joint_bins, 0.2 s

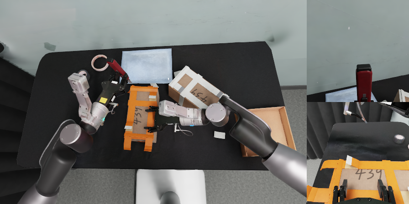R joints 57 35 -76 -87 50 9 39, 419 79 182, 3 93 -38, 100 -5 -4, 60. L joints -19 45 25 -116 -64 27 23, 565 169 269, 92 -33 -23, -30 -94 15, 28. Camera 288 -4 863, 28 9 -96, 2 -100 -8

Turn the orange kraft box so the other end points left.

121 147 130 112 130 126 124 181 150 177 111 123 134 103 66 0
